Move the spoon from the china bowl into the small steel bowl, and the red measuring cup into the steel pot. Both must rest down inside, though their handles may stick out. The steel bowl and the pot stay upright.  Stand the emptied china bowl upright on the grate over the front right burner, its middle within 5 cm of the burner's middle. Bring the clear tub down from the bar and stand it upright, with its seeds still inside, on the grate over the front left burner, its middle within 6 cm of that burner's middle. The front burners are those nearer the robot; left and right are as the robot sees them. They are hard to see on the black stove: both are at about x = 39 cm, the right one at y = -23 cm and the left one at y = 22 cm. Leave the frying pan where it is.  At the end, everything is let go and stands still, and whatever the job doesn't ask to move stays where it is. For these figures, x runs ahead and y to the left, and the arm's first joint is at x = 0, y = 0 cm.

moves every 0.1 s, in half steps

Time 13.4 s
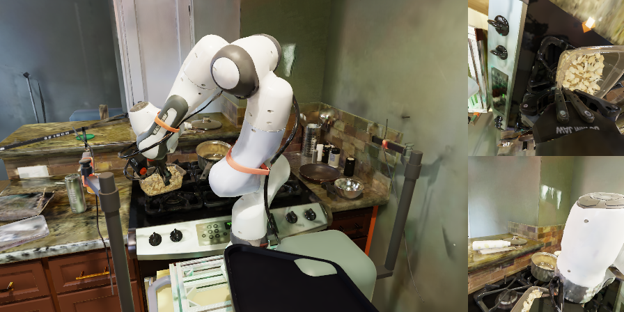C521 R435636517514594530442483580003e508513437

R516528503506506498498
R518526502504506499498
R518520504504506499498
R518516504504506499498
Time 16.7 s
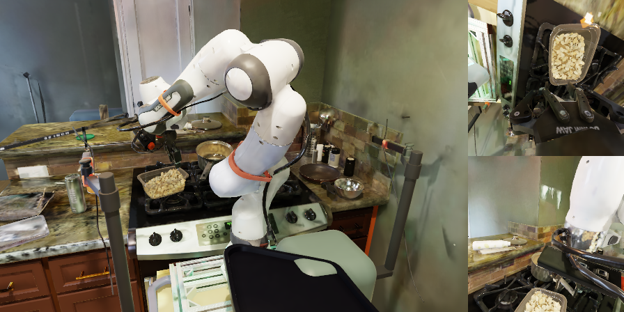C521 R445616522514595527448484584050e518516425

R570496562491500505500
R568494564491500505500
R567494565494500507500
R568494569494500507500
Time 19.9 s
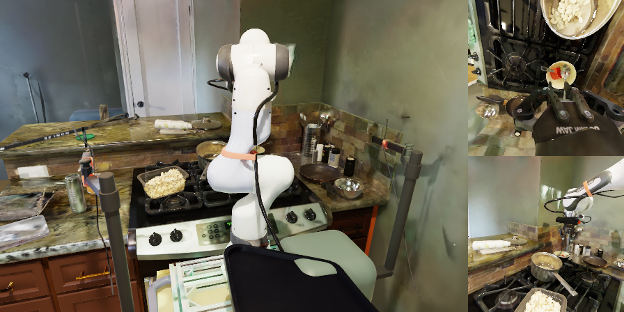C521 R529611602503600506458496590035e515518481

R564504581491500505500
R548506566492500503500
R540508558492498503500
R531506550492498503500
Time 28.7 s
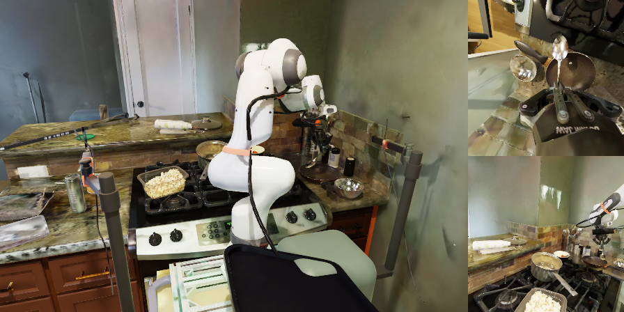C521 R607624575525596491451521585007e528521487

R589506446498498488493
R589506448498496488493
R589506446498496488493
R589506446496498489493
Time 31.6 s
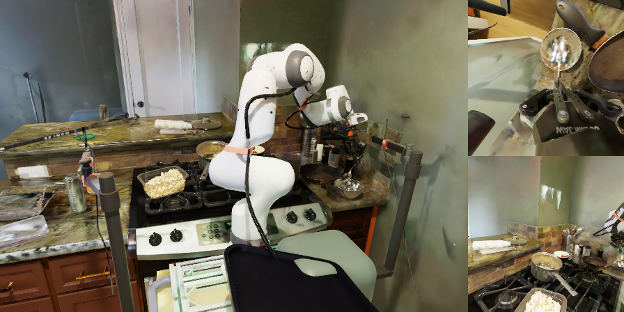C521 R638628555538592488452530582007e534523487

R497500497
R497500497
R497500497
R497500497
R497500497
R497500497
R497500497
R497500497
R497498497
hold
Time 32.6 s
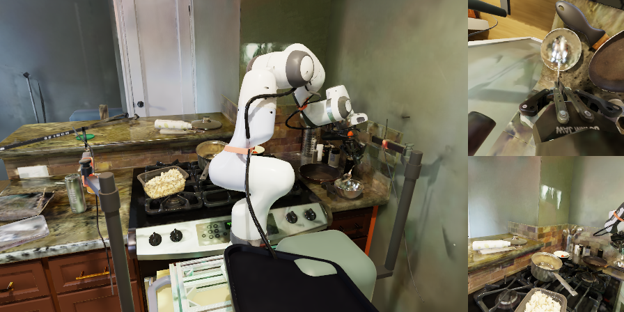C521 R638629555537592488453530583007e534523487

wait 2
R507520506
R515540512
R518560515
R521568518
R522566520
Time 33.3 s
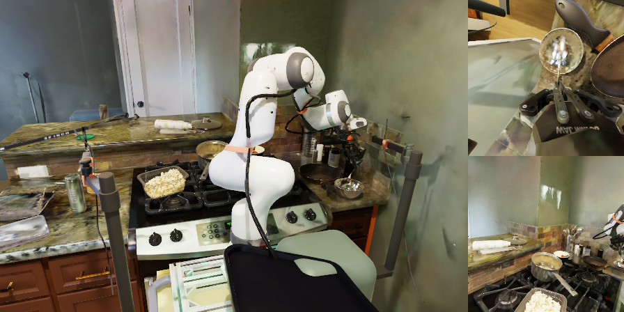C521 R638635555537592486452532582007e535525490

R520548520
R518538519
R515532518507500502493
R514530516507500502493
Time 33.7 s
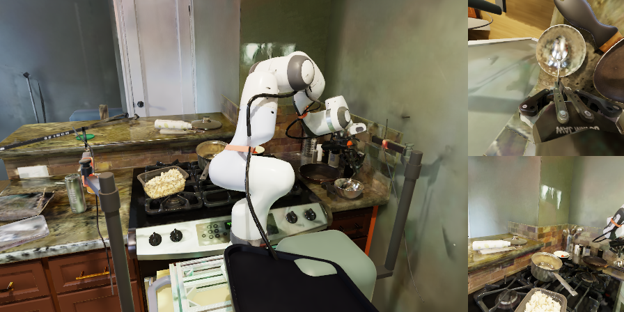C521 R639640555537592486452532582007e536527493

R514530516507500502493
R513530517505500502493
R511530517
R509532518507498502493
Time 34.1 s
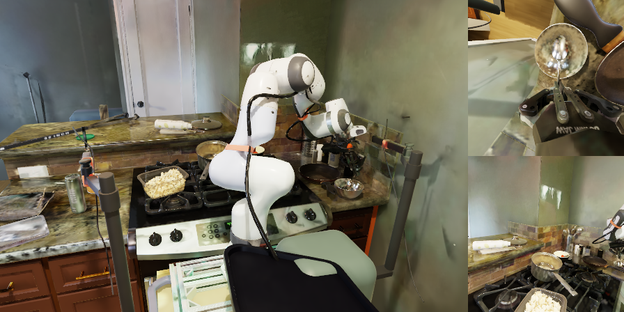C521 R639643555537592485453532582007e537528494

R511526517507498502493
R510520516507500502493
R509516514507500502493
R507512514507500502493
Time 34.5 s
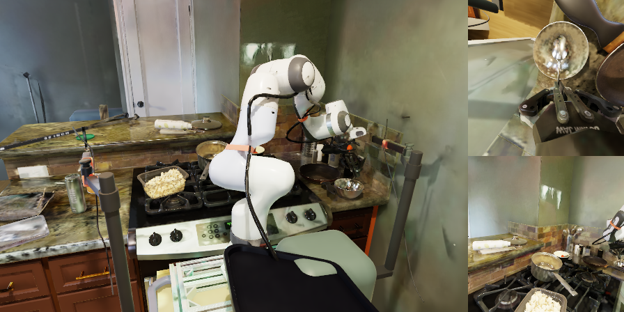C521 R640644555537592485452532582007e538529495

R508512516507500502493
R507512514507500502493
R507510512
R507506508503498501527
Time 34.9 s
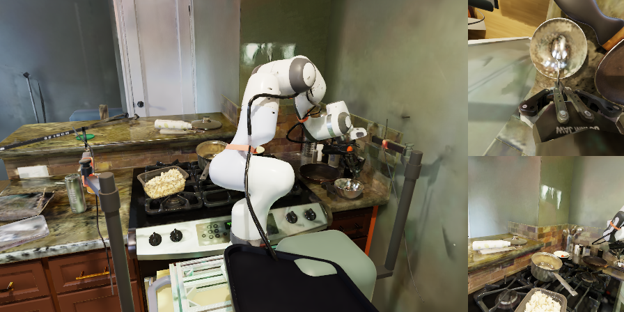C521 R640645556537592488453530583007e538529495

R504502505500498500527
R501500504500498500526
R501500502498498501517
R498500501498498501508
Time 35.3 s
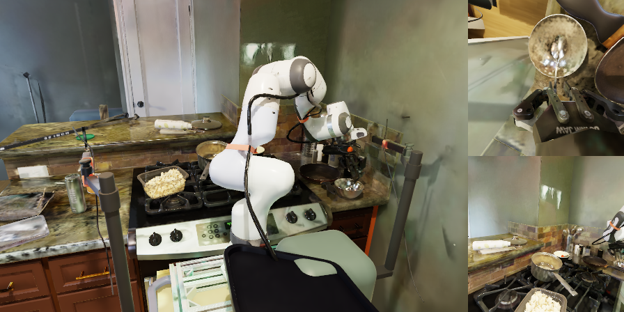C521 R641645557537592488453530583034e539530496

hold
hold
hold
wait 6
R498456501500492504500
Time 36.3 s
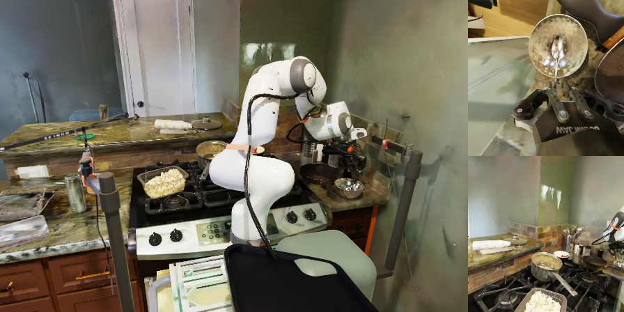C521 R641645557537592488452530582034e539530495

R498414505499482509500
R474386516500474513500
R450372521502472516500
R423398522502472516500
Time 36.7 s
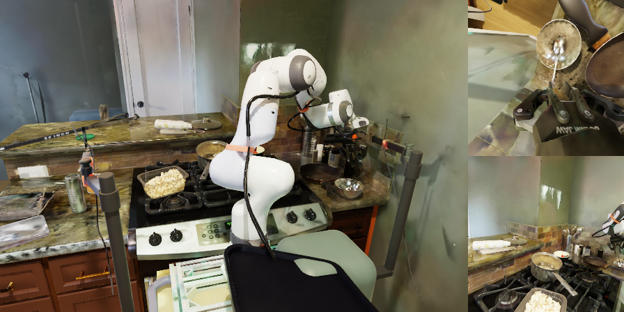C521 R638632560533594491441528575034e537526491

R406428522503474514500
R405458520502478512500
R401476515500480513500
R399482514500480513500
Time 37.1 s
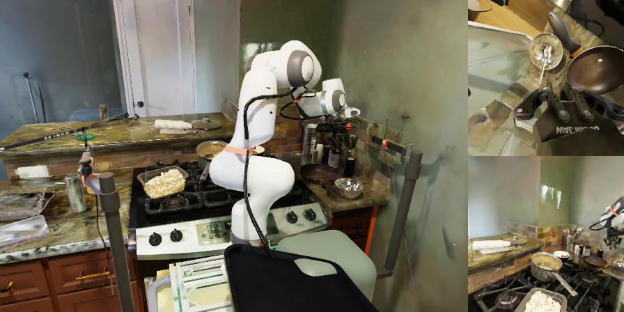C521 R626624566528596494431524568034e533522485

R402480513500480511500
R402476513502480510500
R400474511502480512500
R404474510502480512500
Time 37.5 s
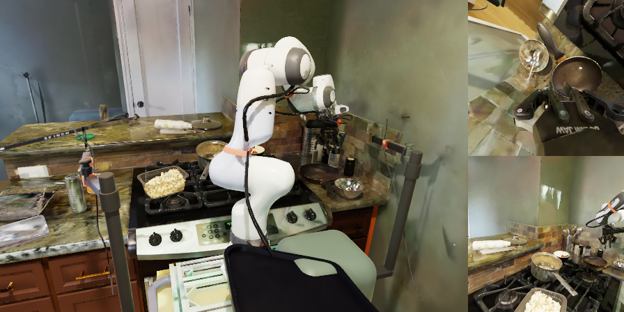C521 R612622571523597497423521560034e529520482

R403474508502480512500
R402474511502480510500
R405474509502480510500
R404476510500480511500
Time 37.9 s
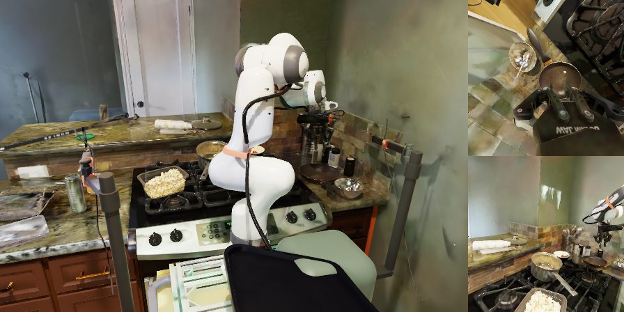C521 R599619575518598499416516551034e526518479

R404476510500480511500
R408478511502480510500
R409480512502480510500
R407480513502480510500
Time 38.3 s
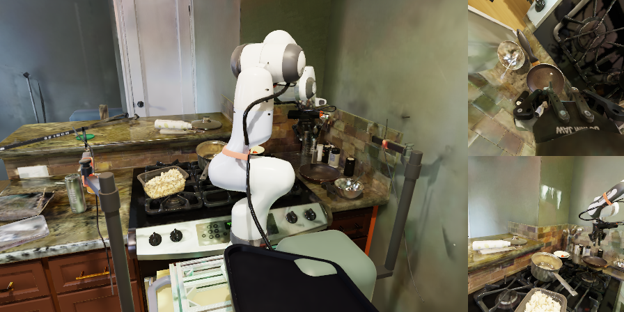C521 R585616579513599500410512542034e524517477

R411482512502482510500
R409482512500480511500
R409484512500480511500
R413484513502482510500
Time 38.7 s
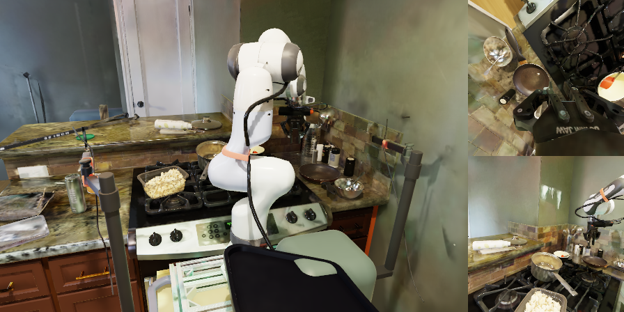C521 R571614583507600501405507532034e522516476

R414484517502482510500
R413486519502480510500
R417486518499482509500
R416486520499482509500
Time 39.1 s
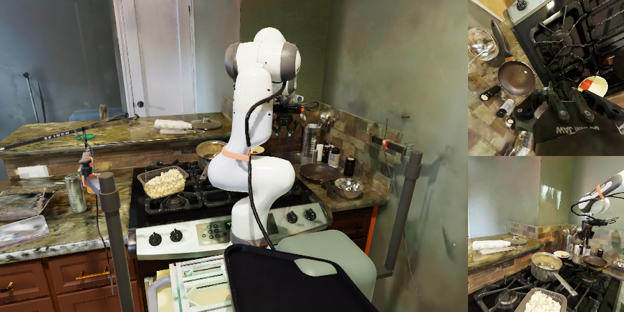C521 R557613587502600501402502521034e520516476

R415488523499480509500
R420490525502482510500
R421492527502482510500
R423496528499482509500
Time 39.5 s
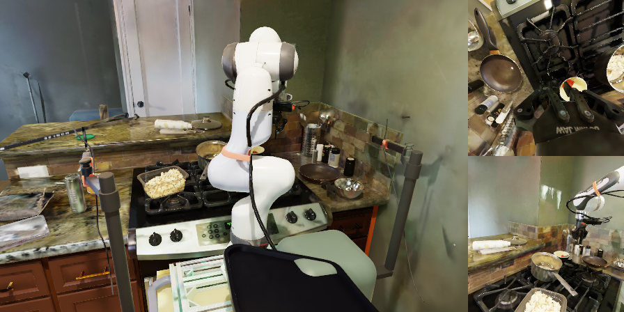C521 R544611590496600501401496511034e518516476

R429498528499482509500
R449500523500488504500
R459502522500490504500
R466502519500492504500
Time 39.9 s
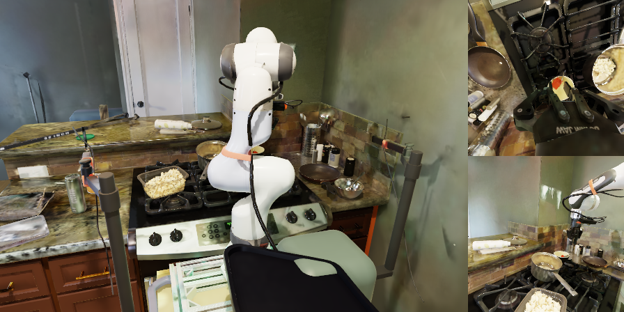C521 R534611593493600500400493503034e517516478

R468502518500492504500
R472500517500494504500
R478500515
R481500513499496503500
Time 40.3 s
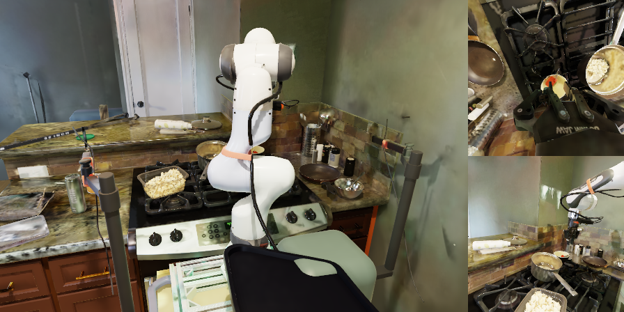C521 R529611595490600500400490499034e517517480

R485502512
R485502512499496503500
R485502512
R487502511
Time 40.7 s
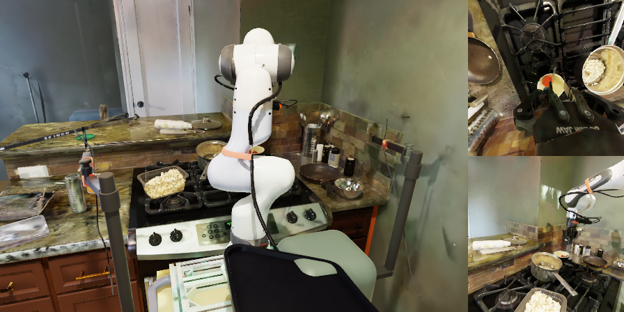C521 R526611596489599499401489496034e516517481

R493502511
R498502507
R502502506
R504500505
R504500505
R504500505
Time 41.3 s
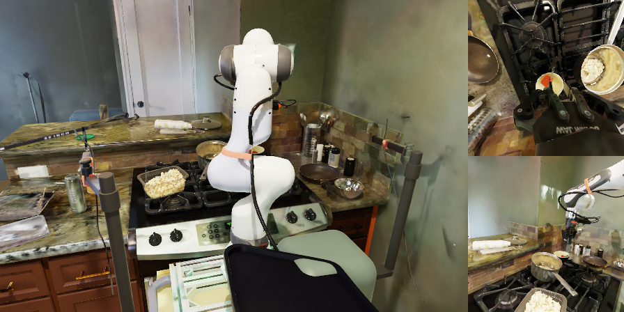C521 R525611597489599499401489496034e516518481

R503502503
R503502503
hold
hold
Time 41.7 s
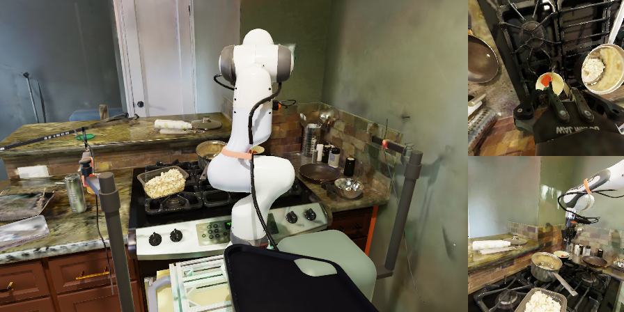C521 R525611597489599499401489496034e516518482

hold
hold
hold
hold
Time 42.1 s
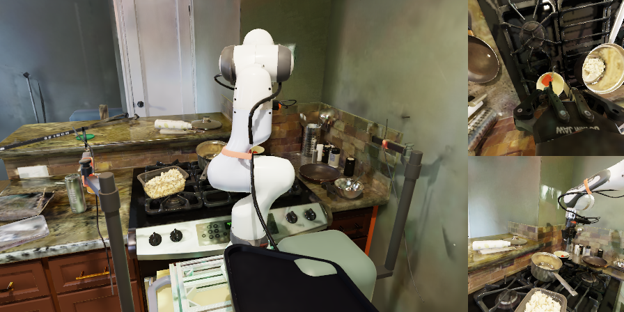C521 R526611597489599499401489497034e516518482

hold
hold
R501522478501500508500
R503544461499500515500
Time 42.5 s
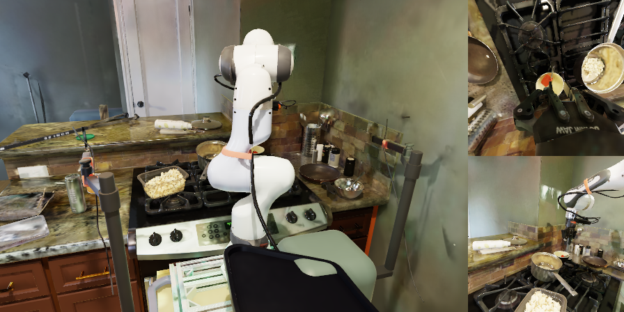C521 R525612597487599499401487498034e517518482

R502566452500498517500
R505570456503496514500
R504564464506496511500
R502542476507496506500
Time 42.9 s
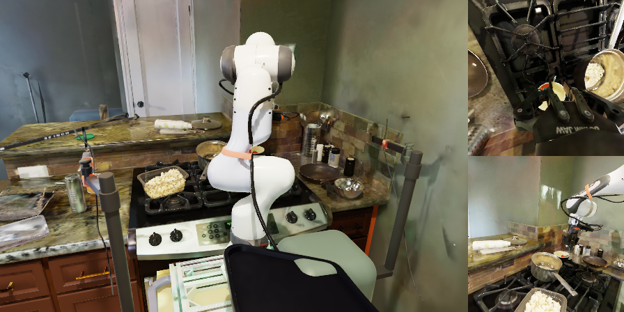C521 R525621591480598497402480499034e517518482

R500534483505496502500
R498530490506496500500
R498530494506496500500
R496530495506494500500
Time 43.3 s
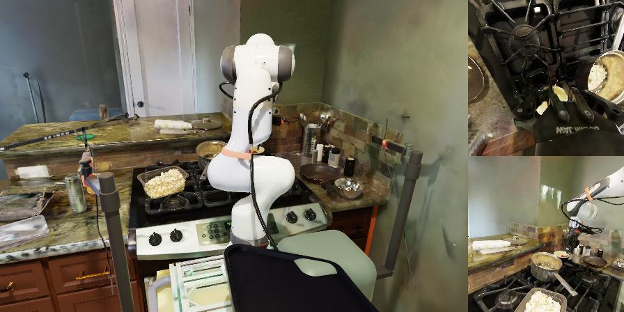C521 R525625590479598497402479500034e517518482

R495528498506494500500
R496528500506494500500
R494528500506494500500
R494526500506494500500
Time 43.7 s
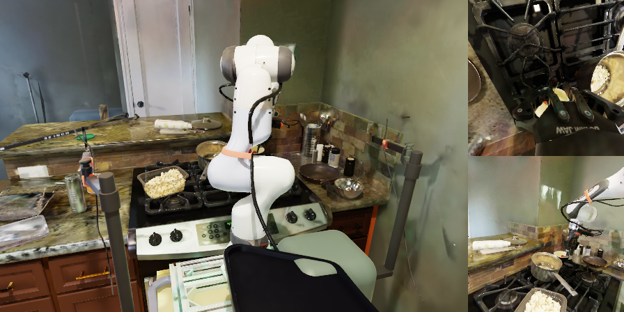C521 R524628590479598497402479499034e517518483

R496520500506496500500
R497514499506496500500
R497510499506496500500
R497508499506494500500
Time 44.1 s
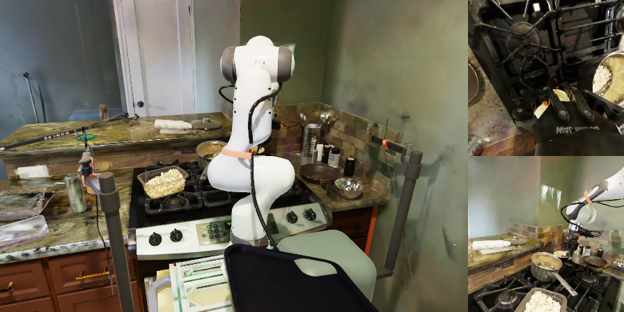C521 R524629590479598497402479499034e517518483

R497508499506494500500
R497508499506494500500
R499506496504496500500
R500502496
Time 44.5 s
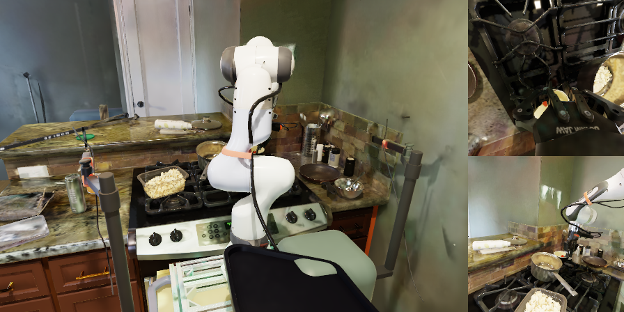C521 R524631590479598498402479497034e517518483

R503498497
R503494497
R503494497502500499466
R500494496500500500466
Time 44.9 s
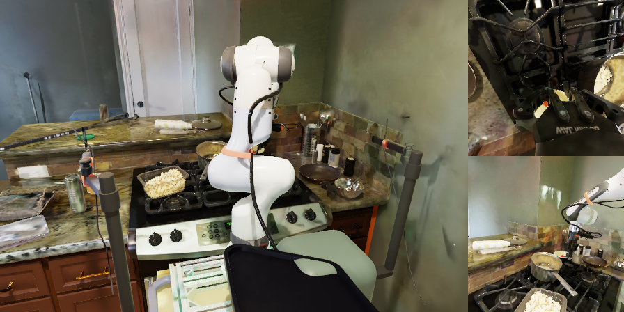C521 R524631590479598499402479496026e517518483

R499494496500500500469
R499496498500500500479
R499498498500500500488
hold
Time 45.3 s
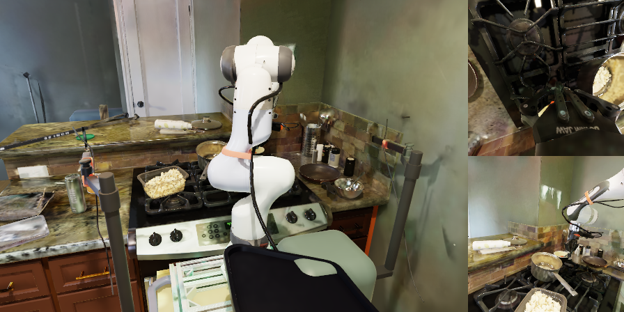C521 R524630590479598499402479496003e517518482

hold
hold
R500460500502512499497
R500418500506524498497
R496380500508534497497
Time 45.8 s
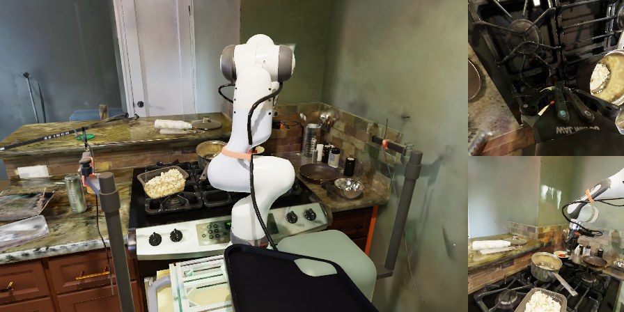C521 R524625591479598503402479501003e517517479

R492356495509538495497
R465362487507540495497
R440378482506540493497
R418422479504536494497
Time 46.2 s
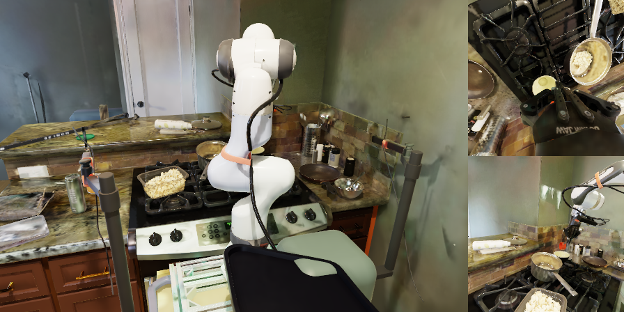C521 R519604591481597513404479518003e515513467

R407458479502534495497
R414486481502530495497
R419498487504530492497
R419504489505530492497
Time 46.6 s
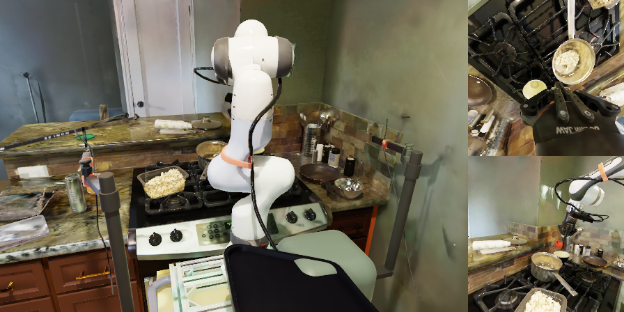C521 R504601588484597517407479531003e512512460

R422502490506530493497
R418500492508530493497
R418498492509530495497
R420496491509530495497
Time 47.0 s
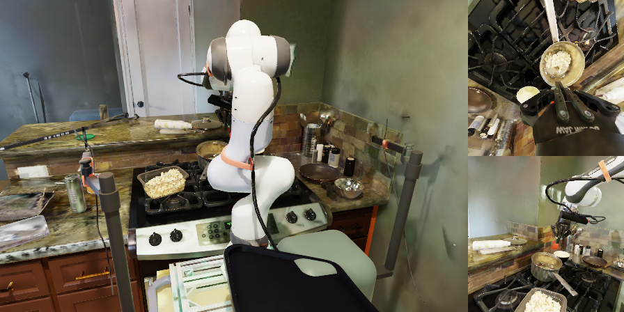C521 R490601587488597522412480542003e510512456

R418498492507530495497
R416498493507530495497
R418498496507530495497
R424518496507526495497
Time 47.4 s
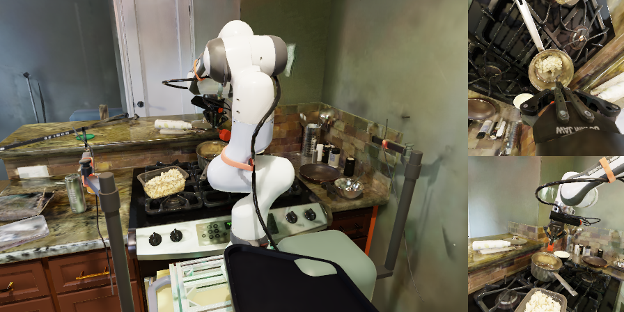C521 R477602585493596525417480553003e507512455

R429538498508522497497
R442548500506518498497
R462568506504514499497
R479580512502510499497
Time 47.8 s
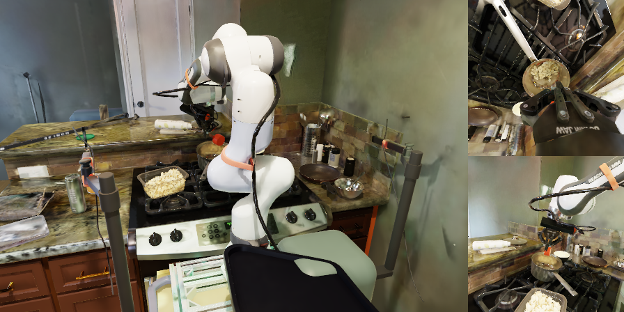C521 R469609583496596529421480558003e506512456

R488584515502506499497
R493566515
R493556515
R493546515
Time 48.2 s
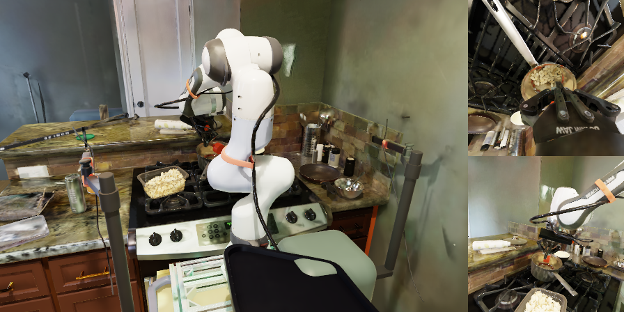C521 R469619583497596529422480559003e506513460

R493540515
R492538514
R492532514
R492528514
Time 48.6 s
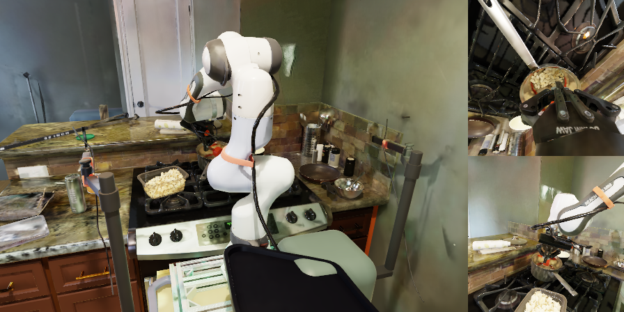C521 R469624583497596529422480559003e506513463

R493524515
R495524515
R495524515
R495522515
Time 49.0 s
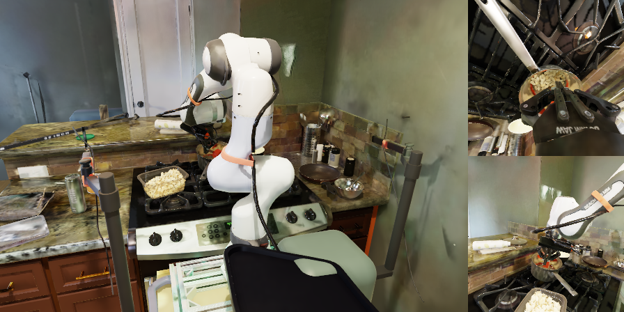C521 R468627583497596529422480559003e506513465

R495516515
R495510515
R495506515
R495504515
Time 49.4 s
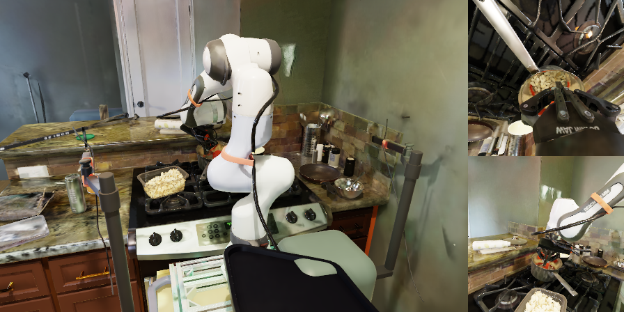C521 R468628583497596529422480559003e506513466

R494504513
R493502511
R495500510
R496498508
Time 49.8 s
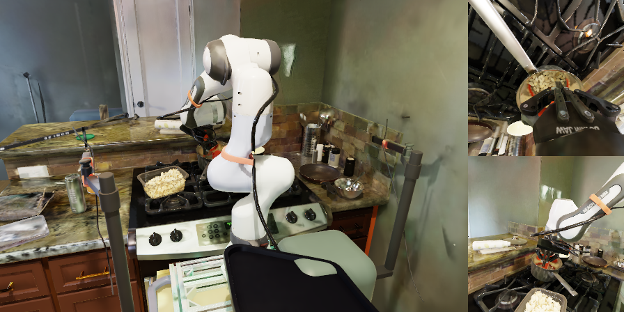C521 R468629584497596529423479560003e506514467

R499498503
hold
hold
hold
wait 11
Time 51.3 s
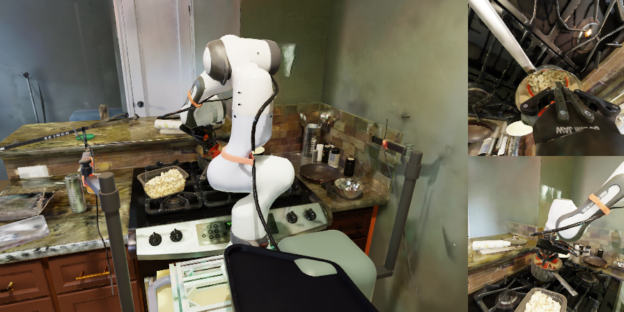C521 R468629585497596529423479560003e506514468

R502498499500500500518
R502498499500500500518
R502498499500500500517
R502498499500500500508
